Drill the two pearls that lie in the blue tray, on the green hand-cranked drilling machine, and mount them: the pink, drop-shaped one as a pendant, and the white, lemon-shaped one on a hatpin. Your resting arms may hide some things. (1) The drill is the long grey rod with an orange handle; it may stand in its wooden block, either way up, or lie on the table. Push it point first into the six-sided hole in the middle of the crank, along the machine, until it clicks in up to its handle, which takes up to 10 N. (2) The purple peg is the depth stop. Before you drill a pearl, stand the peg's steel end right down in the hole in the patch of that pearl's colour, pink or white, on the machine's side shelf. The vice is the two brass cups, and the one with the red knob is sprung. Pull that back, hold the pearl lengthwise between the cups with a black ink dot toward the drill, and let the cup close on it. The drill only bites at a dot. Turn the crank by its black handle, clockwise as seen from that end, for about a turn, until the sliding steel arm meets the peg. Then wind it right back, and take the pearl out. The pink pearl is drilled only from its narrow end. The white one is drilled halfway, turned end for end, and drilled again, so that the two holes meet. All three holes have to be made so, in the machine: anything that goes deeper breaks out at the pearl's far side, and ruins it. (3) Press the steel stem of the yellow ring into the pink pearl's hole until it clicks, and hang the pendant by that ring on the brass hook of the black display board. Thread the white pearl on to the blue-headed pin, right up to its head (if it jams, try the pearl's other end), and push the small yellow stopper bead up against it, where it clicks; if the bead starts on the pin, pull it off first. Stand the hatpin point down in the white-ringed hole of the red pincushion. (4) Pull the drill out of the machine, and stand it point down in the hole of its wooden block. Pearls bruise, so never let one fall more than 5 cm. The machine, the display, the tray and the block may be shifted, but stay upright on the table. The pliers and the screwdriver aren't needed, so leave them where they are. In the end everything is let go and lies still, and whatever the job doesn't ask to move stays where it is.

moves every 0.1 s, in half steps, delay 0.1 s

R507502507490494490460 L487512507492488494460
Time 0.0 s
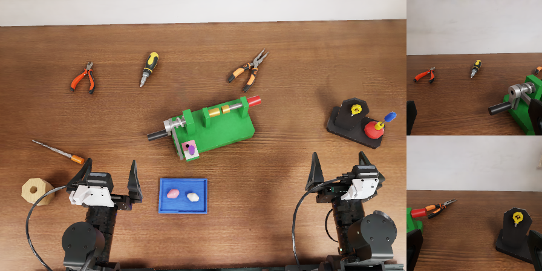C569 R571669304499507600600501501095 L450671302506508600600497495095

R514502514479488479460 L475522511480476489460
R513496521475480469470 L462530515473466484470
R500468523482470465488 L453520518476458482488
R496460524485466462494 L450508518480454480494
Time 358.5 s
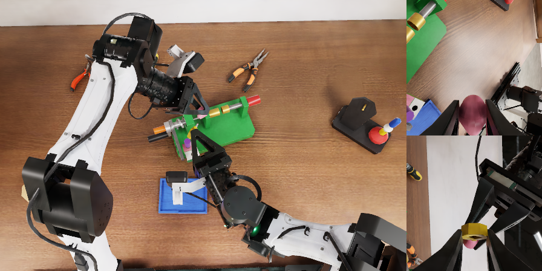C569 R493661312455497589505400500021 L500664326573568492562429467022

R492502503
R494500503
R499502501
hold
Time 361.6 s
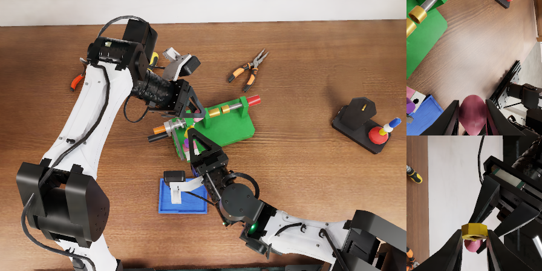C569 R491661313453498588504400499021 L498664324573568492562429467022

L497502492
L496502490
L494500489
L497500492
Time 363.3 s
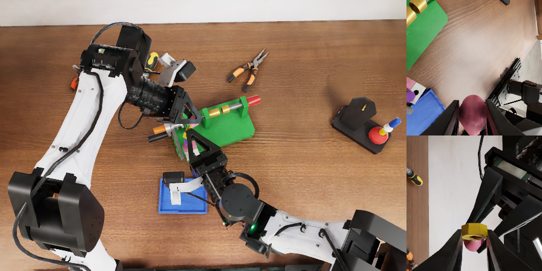C569 R491661312452497587504400499021 L496663321573568492562429467022

R537498526499522501490 L497508480493502504490
R537498526499522501490 L497508480493502504490
R538496527501522501490 L497506480493502504490
R538496527501522501490 L499506482493502504490
R538498527500522500490 L499506482493502504490
R539498526499522501490 L499506482493502504490
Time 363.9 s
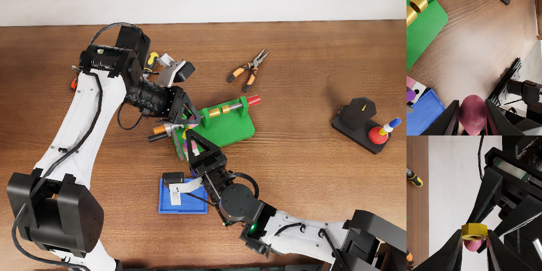C569 R490661312451497587503400499021 L496663321573568492563429467022

R539498526499522501490 L499508482493502504490
R538496527499522501490 L499506482493502504490
R532496521500518500490 L500506486493502504490
R525496517501514501490 L503504492496502501490
R525496517501514501490 L503504492
R521496513500512500490 L504502496
R516498510500510500490 L507502499499502501490
R513496507500508503490 L507502501
R508496503501504501490 L507500504500502500490
R503496500500502500490 L508500509
R500498497 L508498511503502500490
R501496499 L508498511
R503496500 L508498509
R504496501 L508498509
R504496501 L507498510
R504496501 L507500510
R504498501 L507500510
L504500507
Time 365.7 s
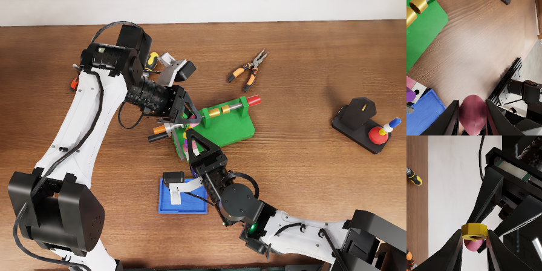C569 R491661312452497588503400499021 L496663321572568492563430467022

L503500506
R497498497 L501500504
R497498497
R497498497
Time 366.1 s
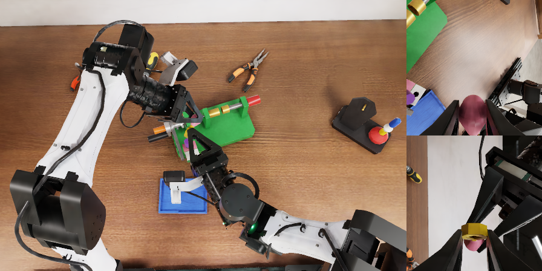C569 R491661313453497588503400499021 L497663322572568492562430466022

R497496497
R497496497
R497496497 L499500499
R497496497 L497500497
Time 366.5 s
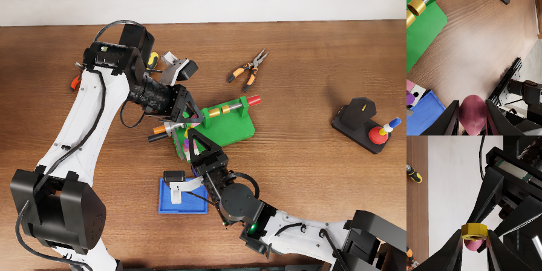C569 R491661313453498588503400499021 L497663322572568491562430466022

R497496497 L497500497499498499518
R497498497 L497500497499498499518
R497496497 L497500494499498499512
R500494500 L496502493
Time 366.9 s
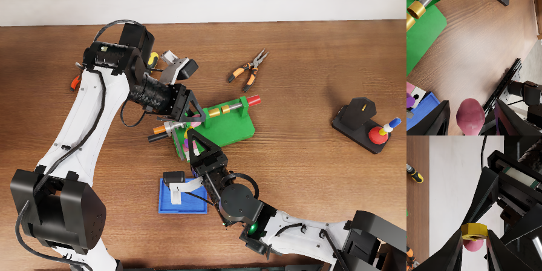C569 R491662312453498588502400499021 L497663322573568492562430465039

R500494500 L494502491
R500496500 L494502491
R500496500 L494504491
R500496500 L497504492
R499496501 L497500492
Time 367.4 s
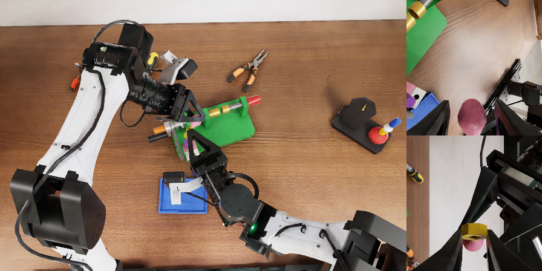C569 R491662312453498588502400499021 L497664322573568492562429466039

L500496494
L499496496
hold
hold
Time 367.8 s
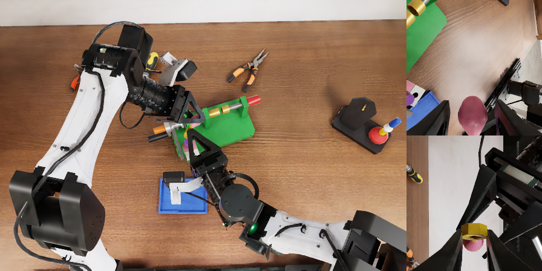C569 R491661312453498588503400499021 L497663322573568492562429466039

hold
hold
L479488507496492496500
L458476514490484493500
R527506490490506507490 L450486515484474487500
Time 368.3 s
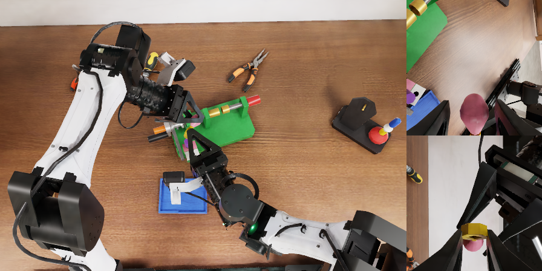C569 R491661312453498588503400499021 L495663322574567492562428470039

R555512479479514513490 L459498518486470483500
R558514479477514514490 L480504508489478486500
R575522476473522518490 L484514501485476484500
R585536475467528518490 L483522503483470483500
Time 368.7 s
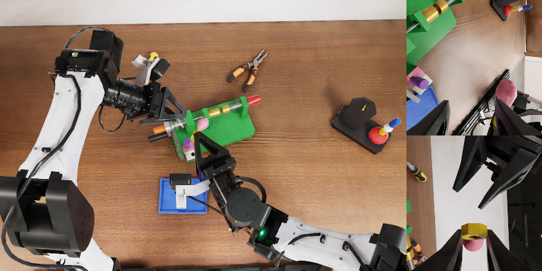C569 R496660310455502589508400506021 L487664324579562499561422484039

R574534478474526514490 L483516500483476486500
R579526483476530521490 L482518499479472484500
R589538482472534520490 L482522501479470482500
R575534485477528517490 L486518500482476484500
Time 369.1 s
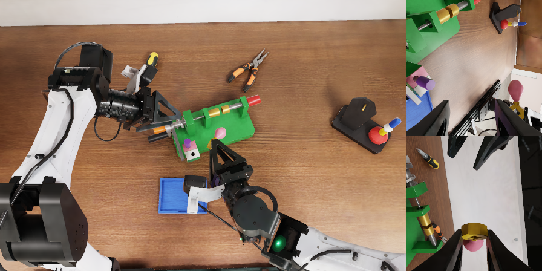C569 R505663306464513592515403519021 L484668324583556507556417498039

R578526490479532524490 L483520500477474483500
R589538493474536523490 L482524501479470482500
R600538499473540527490 L475530500473462479500
R605532506476544532490 L473532498469460477500
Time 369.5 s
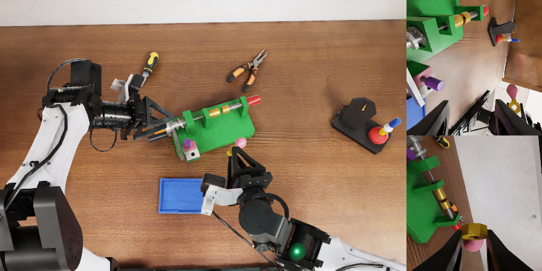C569 R516666304474523594525408530021 L480673324585550516548413512039

R605534515476546532490 L472532497465460476500
R602534517476548532490 L472534497463460474500
R596528517479548532490 L470536498463460474500
R588520517481544535490 L472536497462460473500
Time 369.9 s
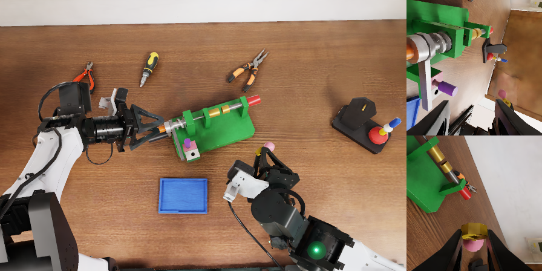C569 R532671306492535593542416535021 L474679325585543530534411531039

R579512517484544538490 L472536497462460473500
R576514517486542537490 L472538497462460473500
R575516516484542535490 L472540497459460473500
R573518514484542532490 L472542497459460473500
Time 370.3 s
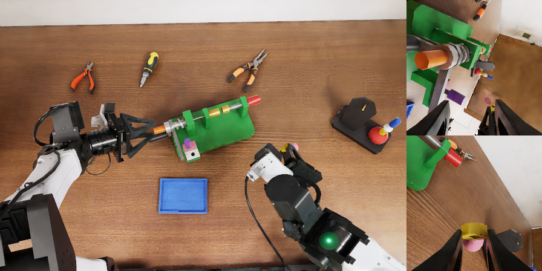C569 R547674309508544589562428530021 L469685325582537543515413546039

R572516513487542532490 L469542500461458472500
R571518514489542531490 L467546501459458473500
R572524513487542530490 L479554507458458474500
R572526513486542528490 L490562516459460476500
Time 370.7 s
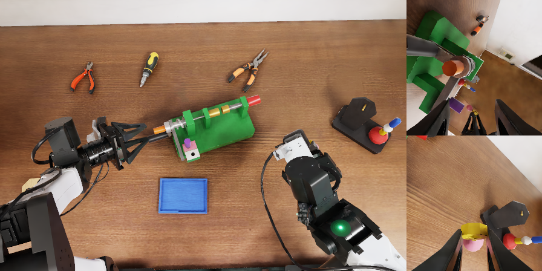C569 R560676312521552583578440518021 L464689325577532555494417556039

R569528513487542527490 L497556511462470481500
R568526517489542525490 L500546506466480486500
R566528521489544525490 L503528506480490494500
R565526526489544525490 L504524504487494499500
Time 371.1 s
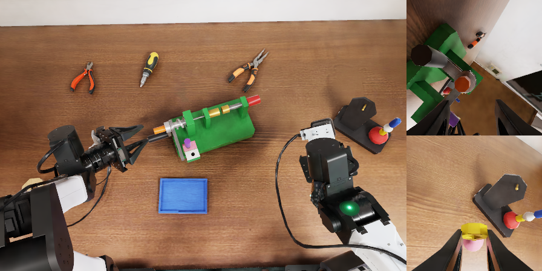C569 R572679315532560573588452501021 L462694326572533562479426564039

R559526531490546524490 L506524503492496500500
R558524536490546524490 L506522503493498501500
R554524540491548523490 L503518500493498501500
R554524543494548523490 L501510501
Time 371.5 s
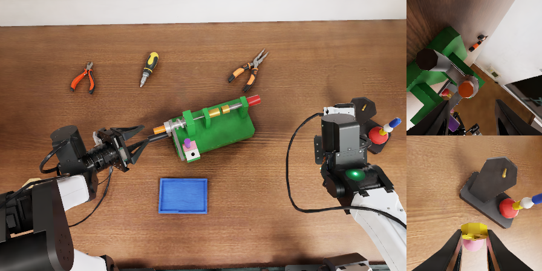C569 R582682321540568561591462482021 L463696326571534562477428566039

R548524543496548521490 L500506500
R545524537496546518490 L500504500
R535520527497538514490
R534520520497532511490
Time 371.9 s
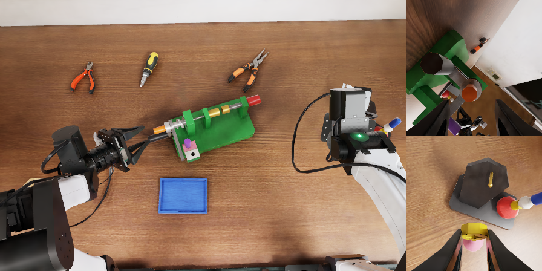C569 R589684330545574550588471463021 L463697326570536562477429567039

R531518514496526507490
R528520511496520504490
R524520507494516503490
R523520506494514503490
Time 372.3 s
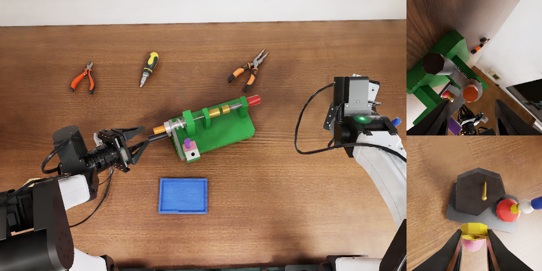C569 R592685334547575545585475454021 L463697326570536562477429567039

R523518506494514503490
R521520504493514501490
R520520503493514501490
R518518499493512501490
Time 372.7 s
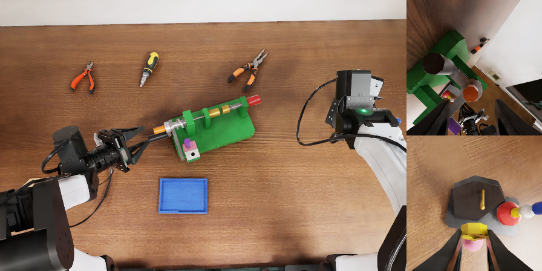C569 R594686336548576543583476450021 L463697326570536562477429567039

R517516494493510499490
R514516492493506499490
R513516490493506499490
R513516490493506499490
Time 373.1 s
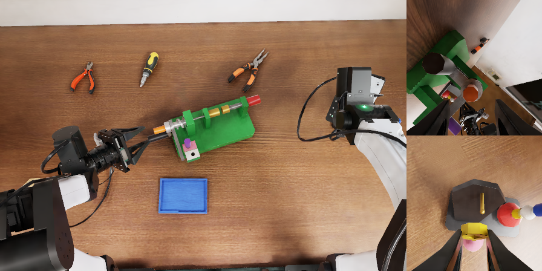C569 R594686337548577542582477448021 L463697326570536562477429567039

R513516490493506499490
R511514492493504499490
R509506494
R506500497
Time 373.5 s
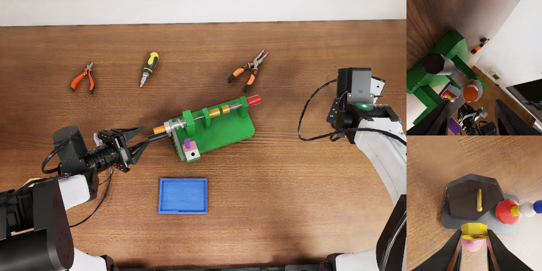C569 R595688336549578539581476447021 L463697326570536562477429567039

hold
hold
hold
hold
hold
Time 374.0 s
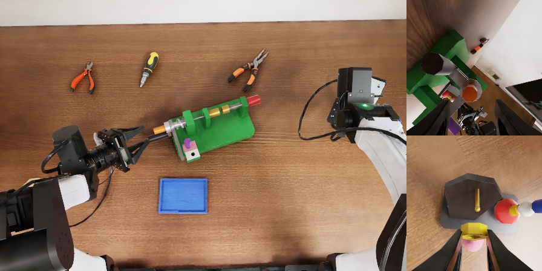C569 R596688336549578539581475447021 L463697326570536562477429567039

hold
hold
hold
R503504503 L516506507
R506506506 L527508513
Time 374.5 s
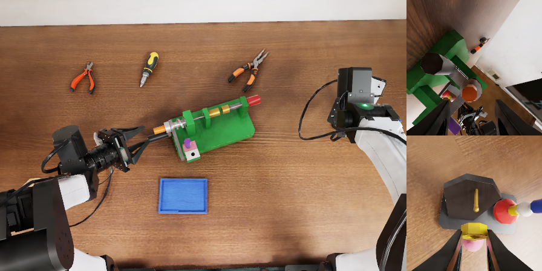C569 R596688336550578538581475447021 L463697327570535562477429567039

R508506509 L534512514496498501500
R506502509 L520514511493494501500
R504500510 L513510516493492501500
R503500511 L508508517496492501500
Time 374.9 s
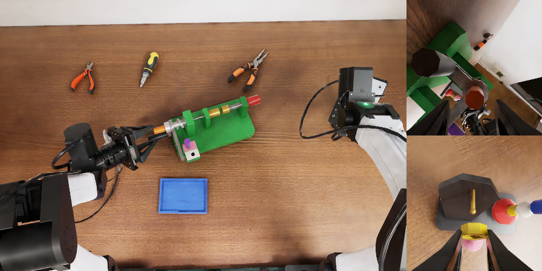C569 R597689336550578537580474446021 L468698328572536560480429567039

R504500513 L511506517497494500500
R501500510 L510506516497492500500
R500500508 L511506514497492500500
R497498508 L507504513497492500500
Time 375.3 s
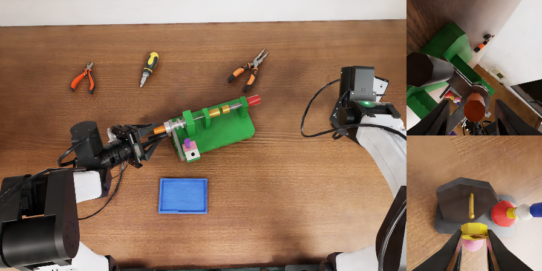C569 R598689336550578537580475445021 L471699329571536560480428567039

R497500506 L504506510496494499500
R497500506 L501504510497494500500
R497500506 L501502510497494500500
R497500503 L500500508
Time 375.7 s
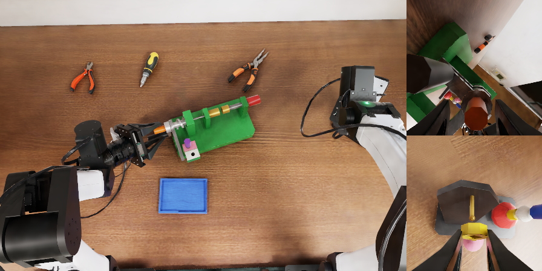C569 R598689337550578538580475445021 L472699330571537560480429568039

R497502503 L497500508
L497500506
L497500506
L497500506
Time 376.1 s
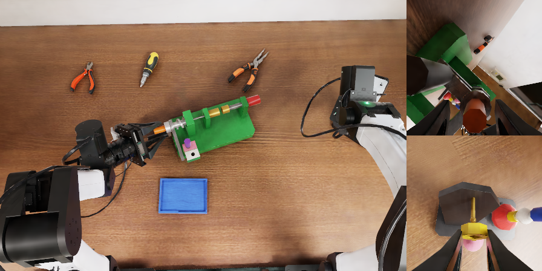C569 R598689337550578538580474446021 L472699331571537560479430568039

hold
hold
hold
hold
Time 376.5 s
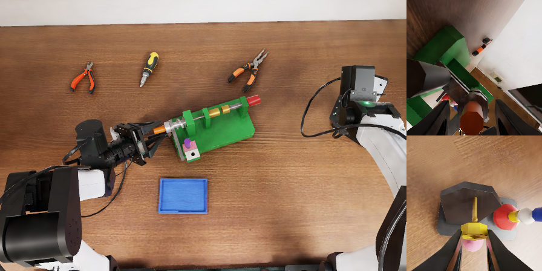C569 R598689337550578539581475447021 L472699331570537561478430568039

hold
R503500500
R504502501
R506502506
R507504510
R506502511
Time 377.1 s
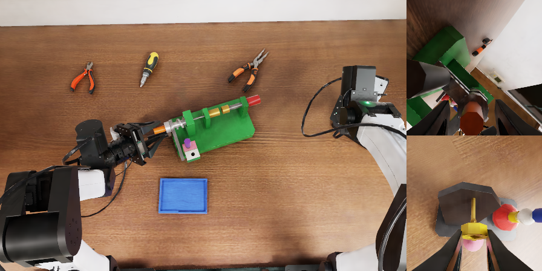C569 R599690338550578538581475446021 L472699331570537561478430568039

R507498513
R510496516
R508498514
R508500514
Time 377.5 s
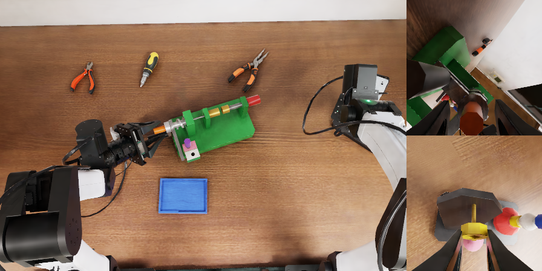C569 R600691339549578538581475447021 L472699331570537561478430568039

R508500514
R507498513
R503496508
R501492507
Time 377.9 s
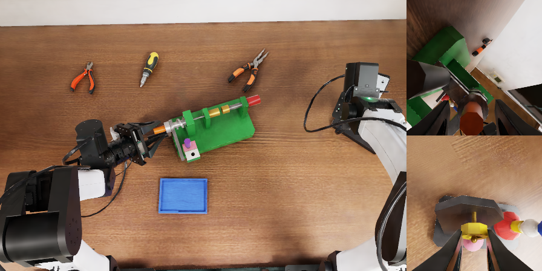C569 R601692340549578538581475447021 L472699331570537561478430568039

R501492507
R501492507
R501496504
hold
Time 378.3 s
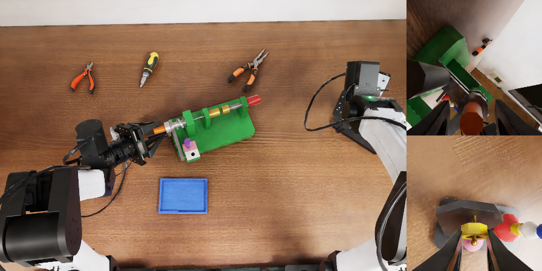C569 R601691341549578538581475447021 L472699331570537561478430568039

hold
hold
L501500499500500500467
R500502500 L501500499500500500467
L501500499500500500487
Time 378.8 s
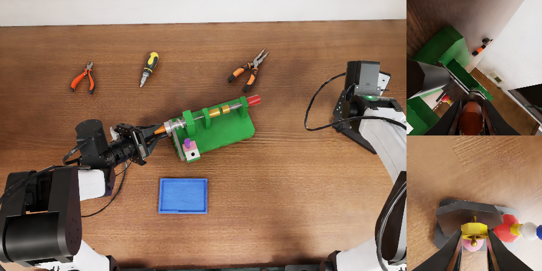C569 R601691341550578538581475447021 L472699331570537561478430568017

L500500500501500501492
R499502499500500500516 L500500500501500501492
R499502499500500500516 L500500500501500501492
R499504499500500500511
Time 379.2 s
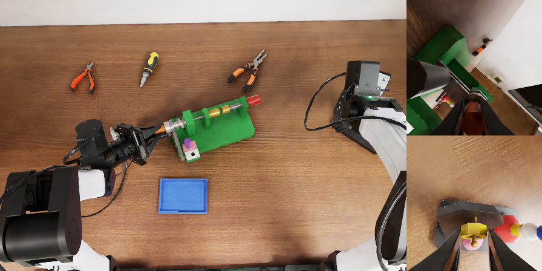C569 R601691341550578539581475447030 L472700331570537561477430568015

R500504497
R500504497
R499504496
R499504496
R499504496
R499504496
R499504496
R499504496
R499504496
R500504497
R501504496
R500504497
R500504497
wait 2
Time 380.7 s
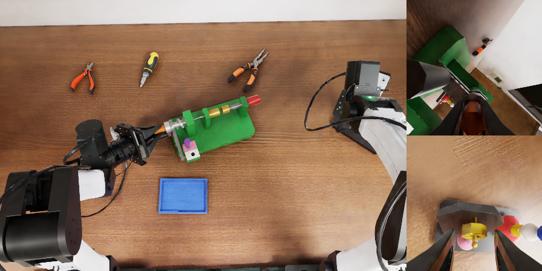C569 R601691342550578539581475447035 L472700331569537562478430568015

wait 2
R487490487 L490500496
R477478474 L482500493
R472464466 L473500490
R465444470507502499500 L466500486
R476444484513504499500 L469500486
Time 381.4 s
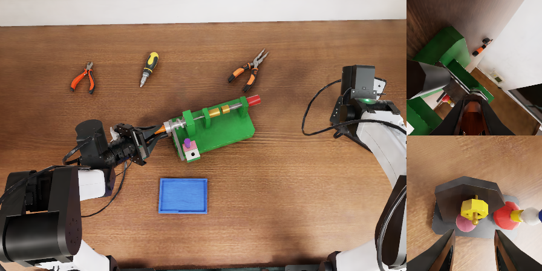C569 R598692337548580535582473449035 L472700331570537561478429567015

R482448484511506497500 L466500486
R485456482508506497500 L473500487
R483454480508504497500 L473500487
R486452486511504497500 L475500489
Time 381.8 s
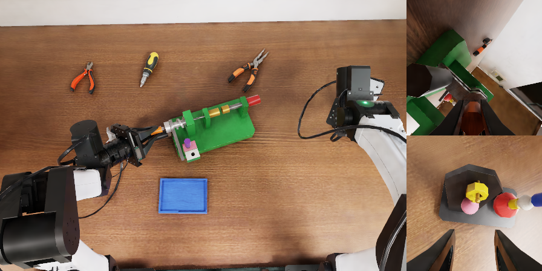C569 R594687334548580535582474449035 L470700330570537561480428567015

R489456486510504496500 L475500489
R490462487508504497500 L477500489
R492464489508504497500 L477500489496498496490
R492462489508504497500 L477500489496498496490
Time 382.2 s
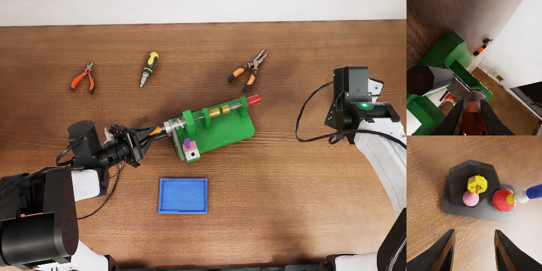C569 R592684332548580536582474449035 L468700330570537561480428567015

R492460489508504497500 L479500490496498496490
R493462493510504496500 L482498490
R499464499511504497500 L484498490496498496490
R500468500510504496500 L484498490496498496490
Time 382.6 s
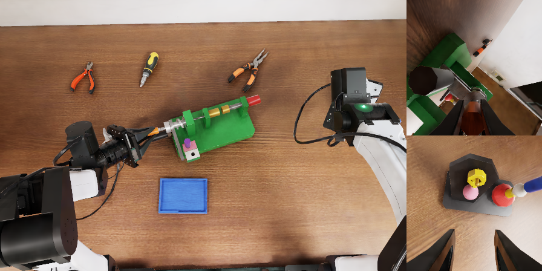C569 R591683330548580535582474449035 L467700330570537561480428567015

R500470500508504497500 L486498491496498496490
R501470501508504497500 L486498491496498496490
R501470501510504496500 L490498493
R501472504508502497500 L496498496
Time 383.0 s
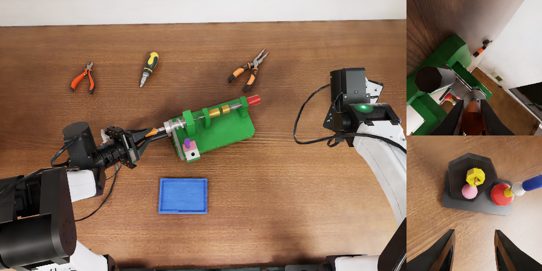C569 R591682329549580535581474448035 L466700329570537561479429567015

R501478504507502499500 L497498497
R501488504
R500490506
R500492506
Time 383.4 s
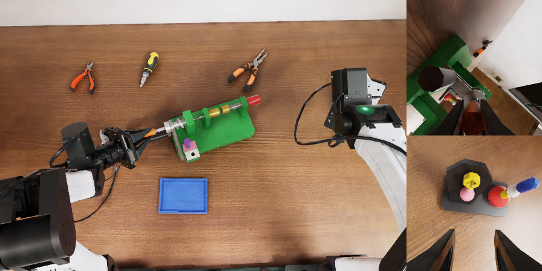C569 R591680329550578537580474446035 L465700329570537561478429568015

R499492504
R499496504
hold
hold
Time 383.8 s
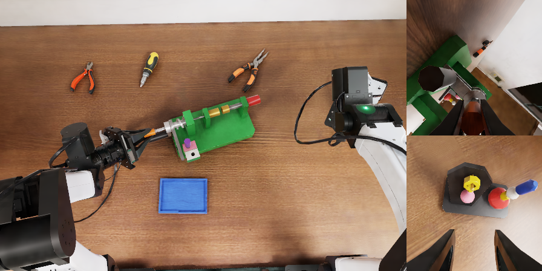C569 R591679330550578538580475446035 L465700329570537561478429567015

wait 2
L473498490
L444500480
L453498484
L453498487508504506490
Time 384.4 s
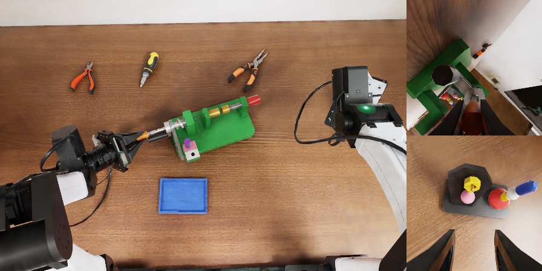C569 R591679330550578538580475446035 L460700326569538561474433570015

L445498484508506506490
L456498490510506507490
L460492497518508510490
L460492500516508510490
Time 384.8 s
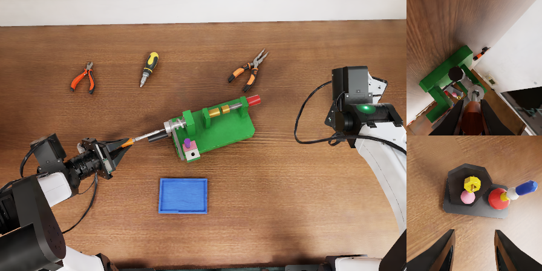C569 R591679330550578538580475446035 L451700322569538561472436571014

L455496497514508509490
L469496506516508510490
L475498508516510510490
L476500507513508507490
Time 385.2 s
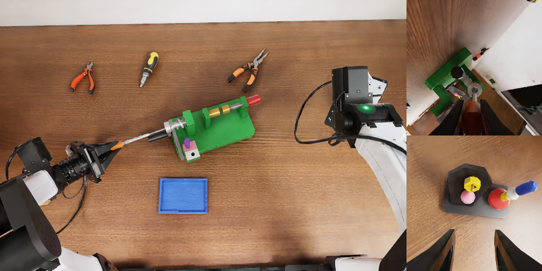C569 R591679330550578538580475446035 L445699320569538562473434571014

L475502506511506506490
L479502507510506504490
L482502507508506503490
L482504507507506504490
